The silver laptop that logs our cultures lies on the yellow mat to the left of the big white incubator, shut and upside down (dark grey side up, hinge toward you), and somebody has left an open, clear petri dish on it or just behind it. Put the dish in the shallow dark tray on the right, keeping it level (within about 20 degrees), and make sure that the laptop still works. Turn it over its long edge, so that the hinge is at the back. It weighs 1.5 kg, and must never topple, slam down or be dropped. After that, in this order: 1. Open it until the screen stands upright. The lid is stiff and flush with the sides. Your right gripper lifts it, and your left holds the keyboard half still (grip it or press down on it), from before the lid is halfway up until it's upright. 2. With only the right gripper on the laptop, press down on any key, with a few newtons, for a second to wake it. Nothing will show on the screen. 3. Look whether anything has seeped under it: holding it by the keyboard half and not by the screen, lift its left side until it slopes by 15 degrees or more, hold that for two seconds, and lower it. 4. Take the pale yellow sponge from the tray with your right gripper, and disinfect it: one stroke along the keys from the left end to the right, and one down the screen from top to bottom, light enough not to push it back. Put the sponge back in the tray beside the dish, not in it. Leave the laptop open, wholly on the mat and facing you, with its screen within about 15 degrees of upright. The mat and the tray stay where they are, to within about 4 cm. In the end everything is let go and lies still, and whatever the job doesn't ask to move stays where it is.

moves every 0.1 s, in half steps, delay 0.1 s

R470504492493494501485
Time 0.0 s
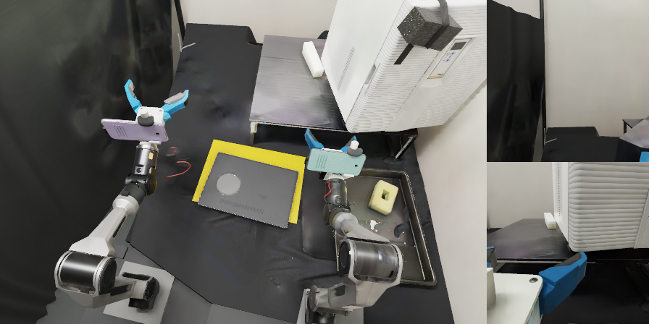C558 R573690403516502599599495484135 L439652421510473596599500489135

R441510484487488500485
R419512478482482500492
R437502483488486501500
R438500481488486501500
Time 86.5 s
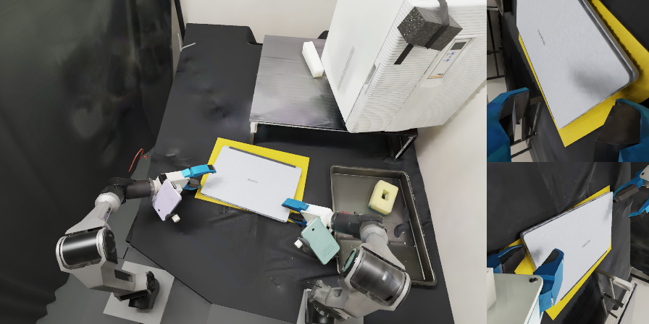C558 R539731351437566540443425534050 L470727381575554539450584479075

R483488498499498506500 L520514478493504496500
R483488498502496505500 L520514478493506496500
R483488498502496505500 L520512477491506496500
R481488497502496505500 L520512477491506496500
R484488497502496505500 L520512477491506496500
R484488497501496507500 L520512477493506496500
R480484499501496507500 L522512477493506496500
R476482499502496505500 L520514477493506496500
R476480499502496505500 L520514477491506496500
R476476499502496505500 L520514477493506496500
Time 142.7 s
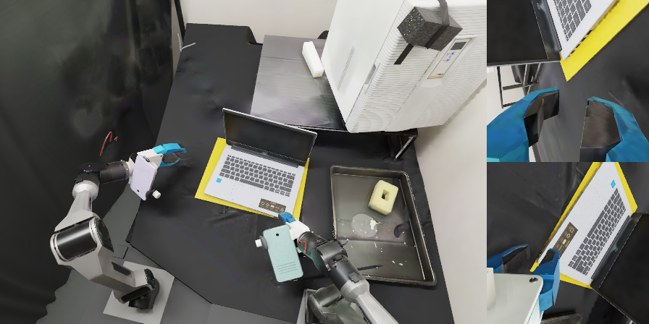C558 R534726338472578555467438571033 L446716399568551553460586469029

R501494507 L464536509492490507500
R501496507 L470534507495492506500
R502496505 L480528504496494505500
R501498503 L492522498
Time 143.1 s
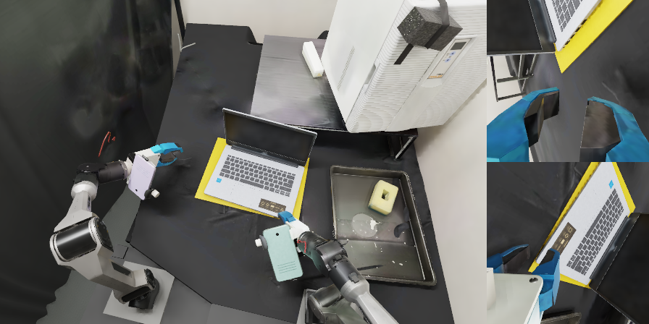C558 R533726338472578556467437570033 L441718401564553556460585466029

L500516496
L504512493
L504506495
hold
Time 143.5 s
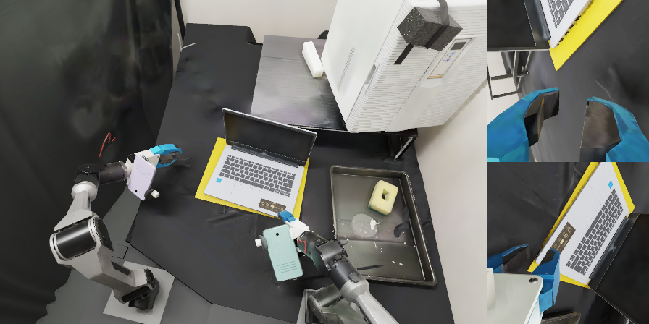C558 R533726338472578556467437570033 L441720401563554555460584464029

hold
hold
hold
hold
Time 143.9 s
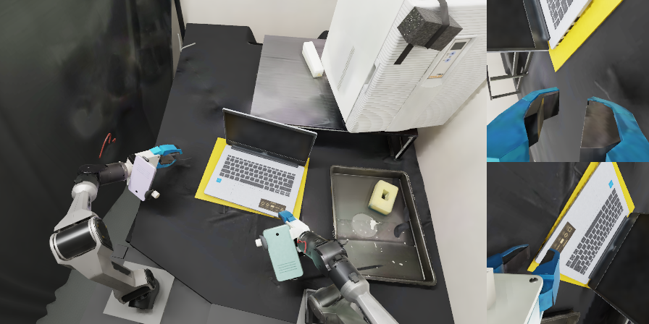C558 R534726339472578557466437570033 L441720400563554555460584464029

R490522511
R479544521
R476548526
R480548526
R491530527
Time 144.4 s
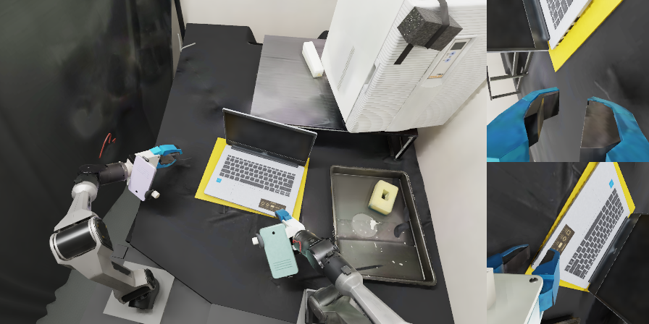C558 R531730342472577558467436569033 L441720400563554555460584464029

R500518527
R510510525
R514506527
R513502529
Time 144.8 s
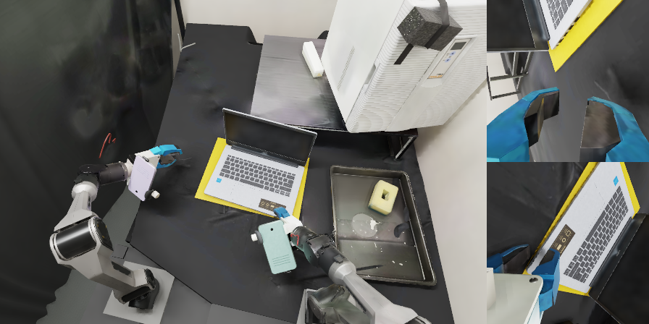C558 R531734345472578557466437570033 L441720400563554555460584464029

R514500531500502500500
R515496534
R515492537
R515490534
